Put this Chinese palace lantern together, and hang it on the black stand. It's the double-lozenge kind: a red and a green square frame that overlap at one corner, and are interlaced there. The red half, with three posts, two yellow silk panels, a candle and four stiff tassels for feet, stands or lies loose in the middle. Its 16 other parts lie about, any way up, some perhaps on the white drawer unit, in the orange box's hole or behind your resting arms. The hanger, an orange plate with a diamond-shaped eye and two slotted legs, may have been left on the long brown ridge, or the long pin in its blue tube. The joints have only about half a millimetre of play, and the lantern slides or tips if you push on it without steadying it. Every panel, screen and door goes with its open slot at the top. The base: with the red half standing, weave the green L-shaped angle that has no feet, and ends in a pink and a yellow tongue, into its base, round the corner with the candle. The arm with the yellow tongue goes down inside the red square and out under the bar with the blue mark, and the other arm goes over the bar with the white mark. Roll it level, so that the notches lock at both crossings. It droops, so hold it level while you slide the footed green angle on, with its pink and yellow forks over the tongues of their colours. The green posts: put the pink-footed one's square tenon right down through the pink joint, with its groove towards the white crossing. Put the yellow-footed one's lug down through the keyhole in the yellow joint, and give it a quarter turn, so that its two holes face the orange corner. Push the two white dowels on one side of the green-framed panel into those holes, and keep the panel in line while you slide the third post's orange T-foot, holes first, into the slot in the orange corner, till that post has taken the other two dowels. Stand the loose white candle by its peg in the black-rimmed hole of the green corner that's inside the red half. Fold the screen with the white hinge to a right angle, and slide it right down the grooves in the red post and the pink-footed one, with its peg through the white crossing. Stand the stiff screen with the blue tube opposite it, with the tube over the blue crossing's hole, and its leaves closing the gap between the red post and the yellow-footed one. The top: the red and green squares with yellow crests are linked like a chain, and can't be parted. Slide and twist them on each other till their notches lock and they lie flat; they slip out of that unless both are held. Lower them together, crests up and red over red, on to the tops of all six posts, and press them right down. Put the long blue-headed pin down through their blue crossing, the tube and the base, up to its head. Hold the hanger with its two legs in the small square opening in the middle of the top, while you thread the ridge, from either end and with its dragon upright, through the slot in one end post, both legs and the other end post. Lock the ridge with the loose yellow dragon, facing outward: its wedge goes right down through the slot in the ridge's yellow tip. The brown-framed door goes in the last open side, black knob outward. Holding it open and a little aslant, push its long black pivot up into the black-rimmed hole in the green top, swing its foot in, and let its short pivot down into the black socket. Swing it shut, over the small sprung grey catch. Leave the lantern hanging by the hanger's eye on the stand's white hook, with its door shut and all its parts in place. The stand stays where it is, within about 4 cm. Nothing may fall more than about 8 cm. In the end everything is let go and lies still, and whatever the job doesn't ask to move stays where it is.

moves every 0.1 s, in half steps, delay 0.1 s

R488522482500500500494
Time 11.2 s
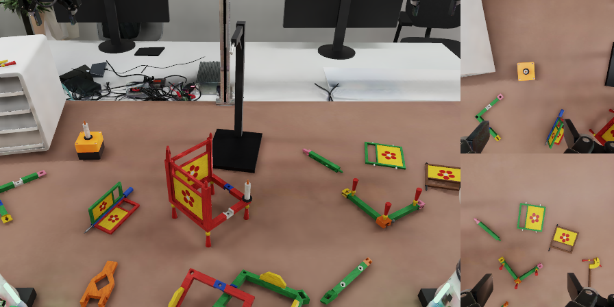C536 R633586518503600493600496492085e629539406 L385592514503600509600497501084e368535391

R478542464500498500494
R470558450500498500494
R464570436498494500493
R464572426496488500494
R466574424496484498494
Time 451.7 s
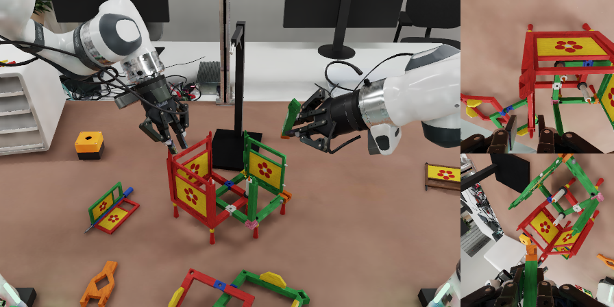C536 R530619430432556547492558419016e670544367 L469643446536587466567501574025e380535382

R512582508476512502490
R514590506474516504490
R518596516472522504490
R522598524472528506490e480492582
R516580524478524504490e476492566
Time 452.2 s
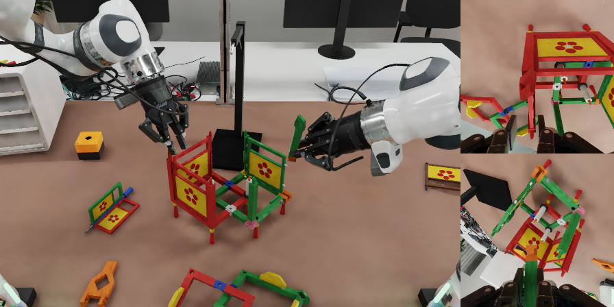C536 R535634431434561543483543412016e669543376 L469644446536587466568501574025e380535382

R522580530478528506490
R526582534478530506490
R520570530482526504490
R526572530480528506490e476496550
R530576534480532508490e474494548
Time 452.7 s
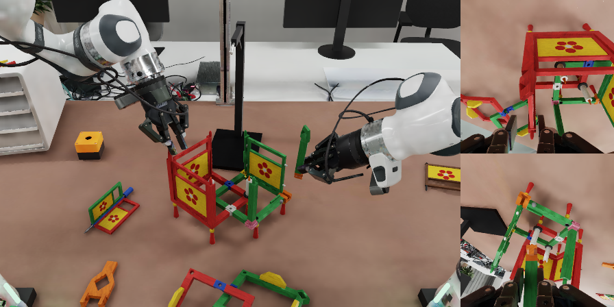C536 R541647434437565543466527410016e669544386 L469644446536587466568501574025e380535382

R526564532484528504490
R528570536484530504490
R530576540482532506490
R524564536488528504490
R520572540488528504490e458496560
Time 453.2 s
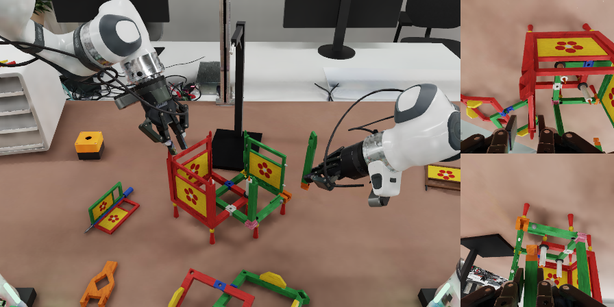C536 R547658438441567545449511415016e668545393 L469644446536587466568501574025e380535382

R516578544488530504490
R512574544490528504490
R498572548494522502490
R484560552498516500490
R476550556502510498490
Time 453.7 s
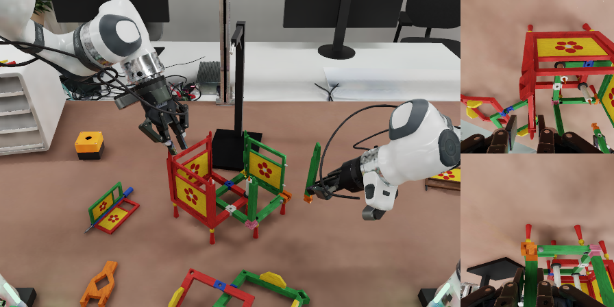C536 R550671441445570546435499424016e664547404 L469644446536587466568501574025e380535382

R474542556504508498490
R478532552508506496490e444502550
R482524548508504496490e458506540
R484518544508502496490
R484514542508502496490
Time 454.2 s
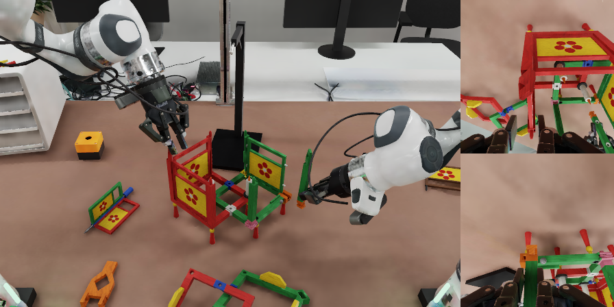C536 R547678444447572545433496426016e657548414 L469644446536587466568500574025e380535382

R482510542508500498490
R480510540508500498490e484514532
R478510540508500498490e488518534
R480506538510500498490
R482500534510498498490
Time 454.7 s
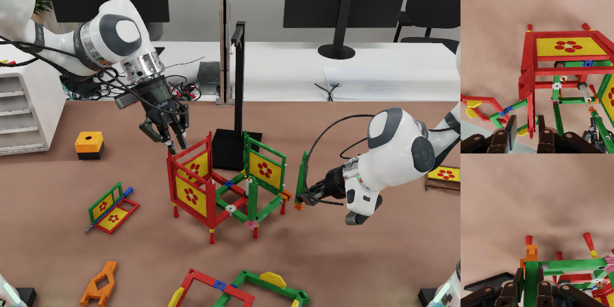C536 R546681446448573544432496426016e654549418 L470644446536587466568500574025e380535382

R484496532510498500490
R488494530510500500490
R488494530510500500490
R488494530510500500490
R488494524508500500490
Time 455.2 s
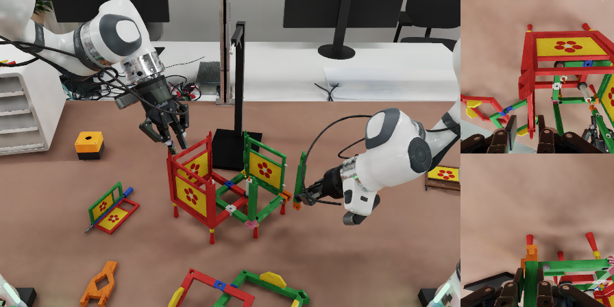C536 R545682448448572545432498426016e653550419 L470644446536587466568500574025e380535382

R490496516
R494498508
hold
hold
hold
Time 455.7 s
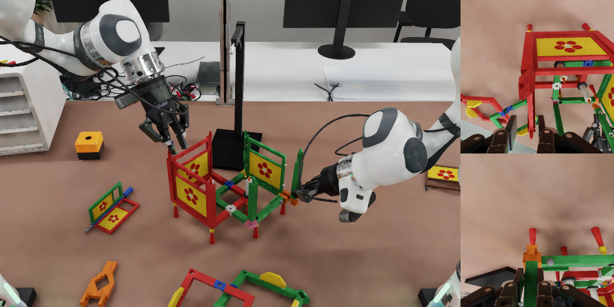C536 R543681450448571547433499426016e654551421 L470644446536587466568500574025e380535382

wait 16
L506518492
L514534486
L520552480
L520562478
L514556482
L510550486
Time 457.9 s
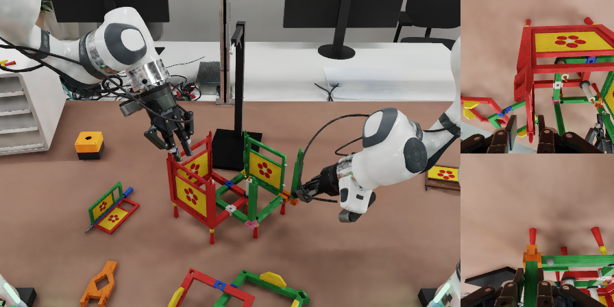C536 R543681450448571547433499426016e654552421 L473648444537586465569500573025e380535385

L506542490
L504538492502496504500
L502536492504496504500
L500534492504496506500
L498532492504498506500
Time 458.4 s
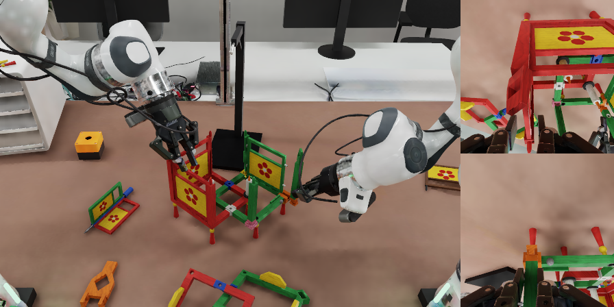C536 R543681450448571547433500426016e654551421 L476653442538585465568500573025e380536390

L496532494504498506500
L496532494504498506500
L494530496504498504500
L492526498
L490522500
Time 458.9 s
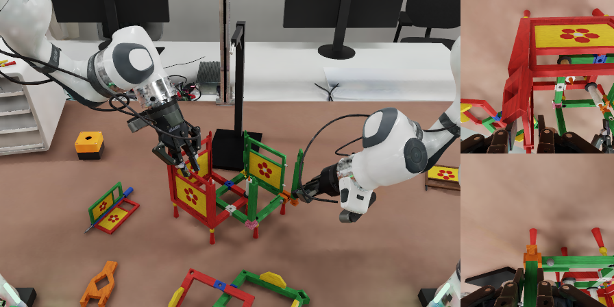C536 R543681450448571547433500426016e653551421 L477656440538586465568500573025e380536392

L490518500504498504500
L490516500504500506500
L490516500504500506500
L490514500
L494510500
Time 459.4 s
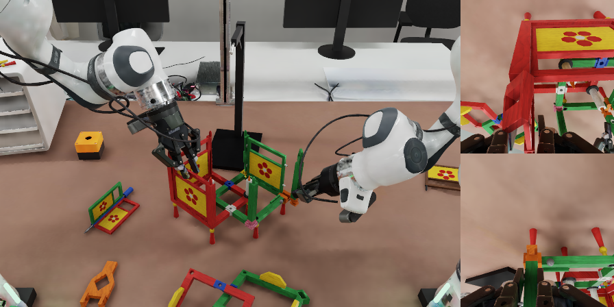C536 R543681450448571547433500426016e653551421 L476658440537586466568500573025e380536393

L496504500
hold
hold
hold
L500498500500500500474
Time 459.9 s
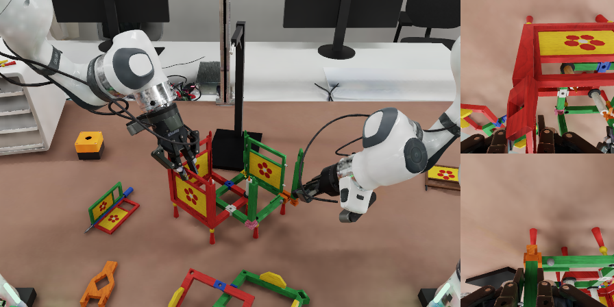C536 R544681450448571547432500426016e653551421 L476659440536587466568501574025e380536393

L502498500500500500474
L502498500500500498476
L500498500500500498493
L500498500500500498493
L500498500500500498493
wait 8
R498498502
R496498504
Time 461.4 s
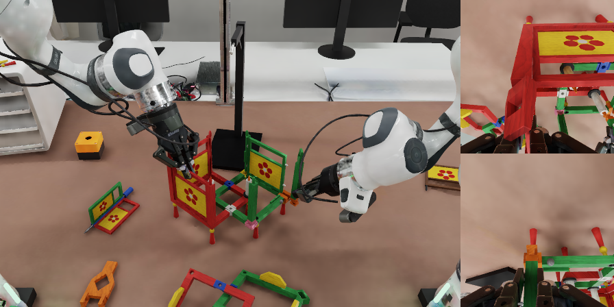C536 R544681450448571547432500426016e653551421 L476659440536587466568501574007e380536393

R494498506
R492498508e508512512
R492498508e508512512
R492498508
R490498508
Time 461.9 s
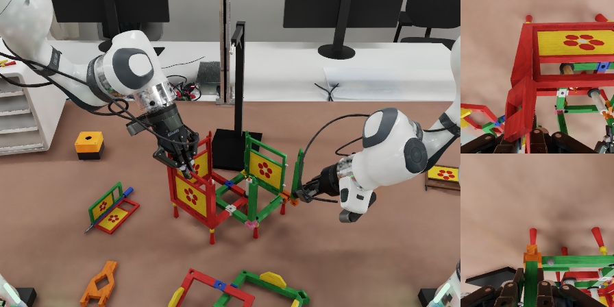C536 R543681450448571547432500426016e653551421 L476659440537587466568500574007e380536393

R490498508
R490498508
R490498506
R490498504
R492500500
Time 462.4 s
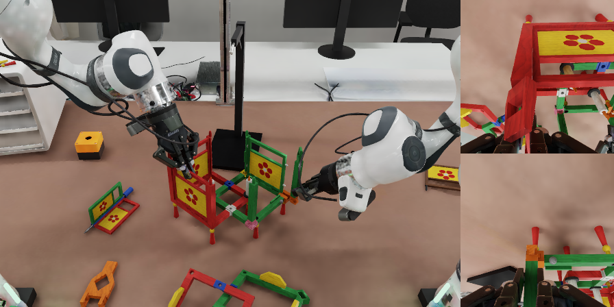C536 R543681452449571548432501427016e654551421 L476659440537587466568500574007e380536393

R492502498
R496502496
hold
hold
hold
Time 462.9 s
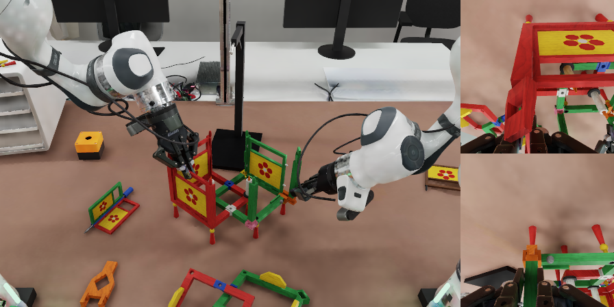C536 R542681451448571547433499426016e654553422 L476659440537587466568500574007e380536392

hold
hold
hold
hold
hold
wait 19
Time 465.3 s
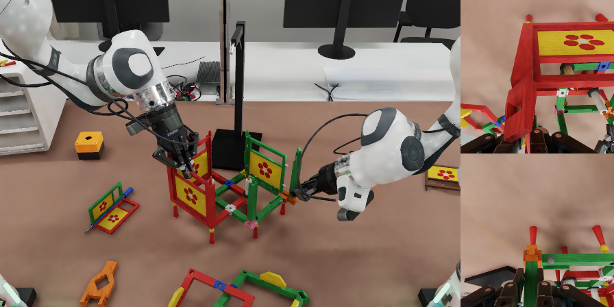C536 R542681451448571547433500426016e654553422 L476659440537587466568500574007e380536392

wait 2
R498500502
hold
R496500504
R494500504
R494500506e510512512
R492500506e512516514
R490500506
R490500506
R488500504
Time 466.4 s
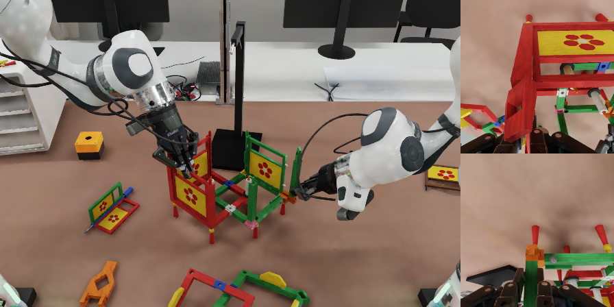C536 R543681452448571548432501426016e654553422 L476659440537587466568500574007e380536392

R486500504
R484500506
R484500506e520528526
R484500506e520528526
R484500504
R484500502
R482500502
R482500502
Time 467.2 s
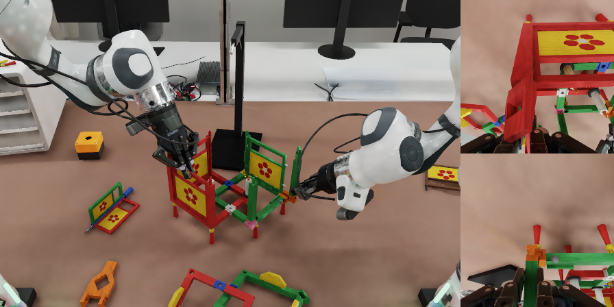C536 R543681453449571549432502427016e655553423 L476659440537587466568500574007e380536392

R484500502
R486500500
R488498500
R490496500
R492496498
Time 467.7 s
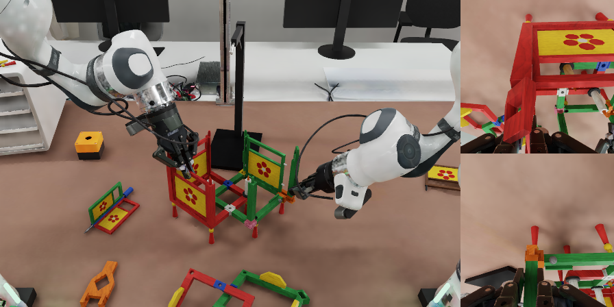C536 R542681453448571547432499427016e658557425 L475659440537587466567501574007e380536392

R494496498
R494496498
R494496498
R494496498
R494496498
R494496498
R494496498
R494496498
R494496498
R496496496
R498494494
R498494492
R500494492
R502494490
R504492488
R504492488e508498492
R504492488e508498492
R504492488
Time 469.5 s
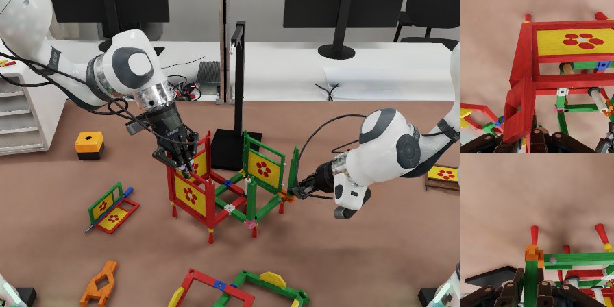C536 R541681453448571547432500427016e658557426 L475658440536587466568500574007e380536392

R504492488
R504494488
R504494488
R504496488
R510502494
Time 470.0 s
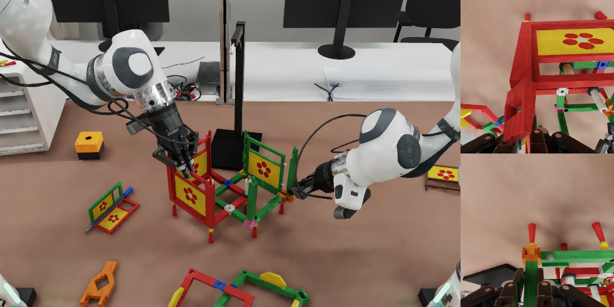C536 R540680452448571547433500426016e658557425 L476658440536587466568500573007e380536392

R510504496
R510506500
R508506502
R508506504
R508504504
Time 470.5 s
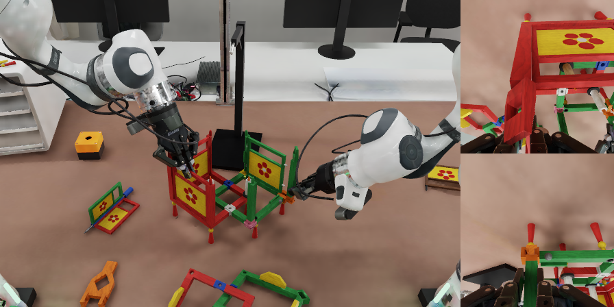C536 R541680451447571547433500426016e659557425 L476658440536587466568500573007e380536392

R508504504
R506504502
R504504500
R502504500
hold
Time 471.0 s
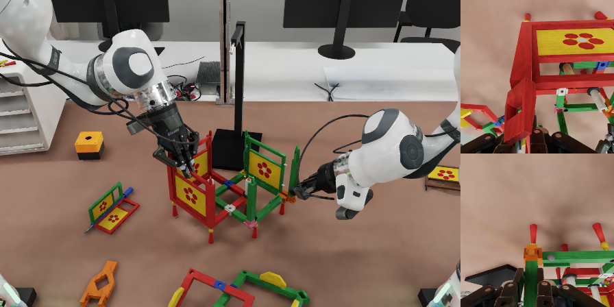C536 R542680452448571548432500426016e659557425 L476658440536587466568500573007e380536392

hold
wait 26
R498500500502500500490
R498500502
R496500502
R496500504
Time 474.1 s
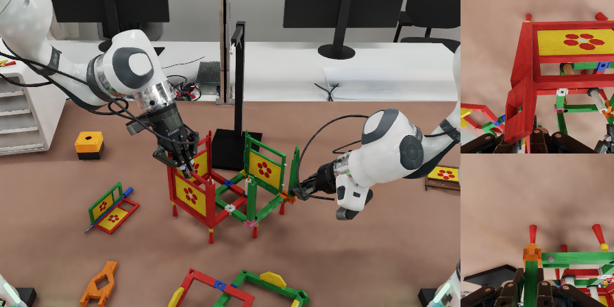C536 R542680452448571547433500426016e659557425 L476658440536587466568500574007e380536392

R496500506
R496500506e506510508
R498500506e510512508
R500500504
R500502502
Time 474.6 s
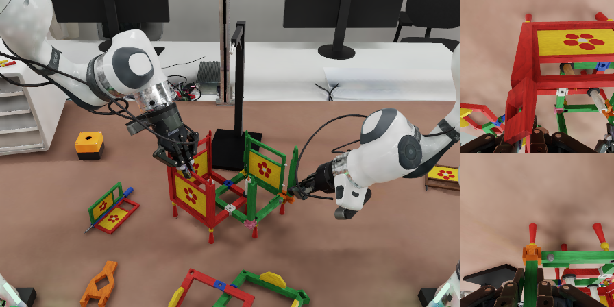C536 R541680452448571547433500426016e658557425 L476658440536587466568500574007e380536392

R500502502
hold
R498502502
hold
hold
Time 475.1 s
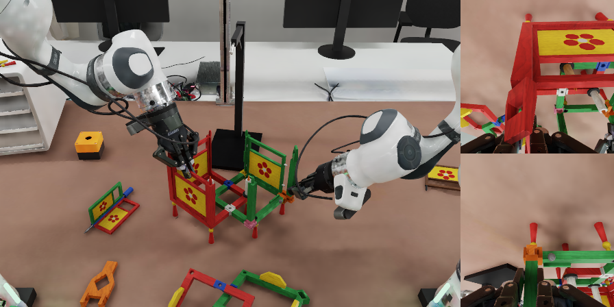C536 R541681453448570548433500426016e659558426 L476658440536587466568500574007e380536392

Re510512506
Re508510506
R500502500
hold
hold
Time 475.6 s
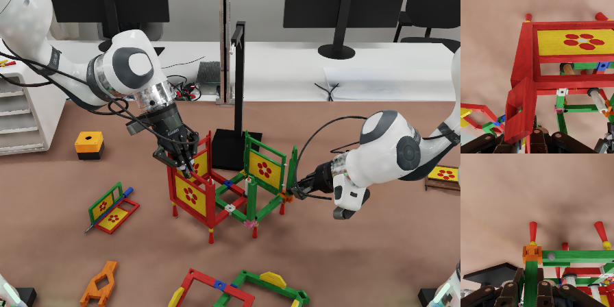C536 R540681453447570548433501426016e661560427 L476658440536587466568500574007e380536392

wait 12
R500502500
R500502502500502500490
R498502502
R496502504
R496502504
R494502506
R494502506
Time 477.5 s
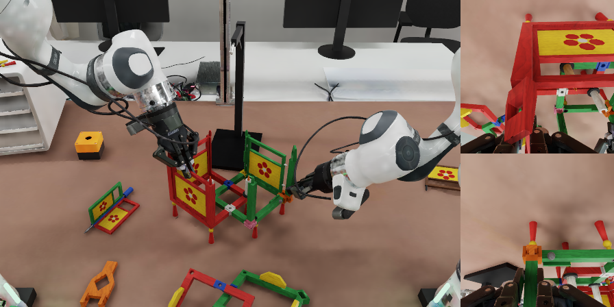C536 R540681453448570548432500426016e661561428 L476658440536587466568500574007e380536392

R492502508
R490502508
R490502510
R490502510e496510512
R490502510e498512512
R492502508
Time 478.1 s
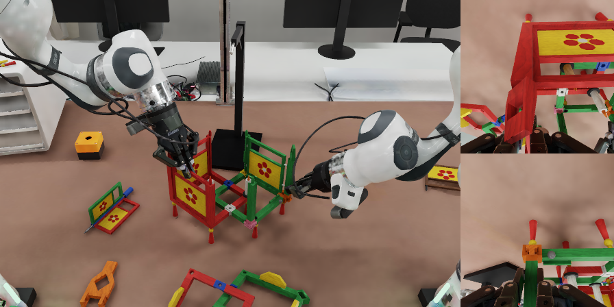C536 R539681454448570549432500426016e660561428 L476658440536587466567500574007e380536392

R492502506
R494502506
R494502506
R494502504
R494502504
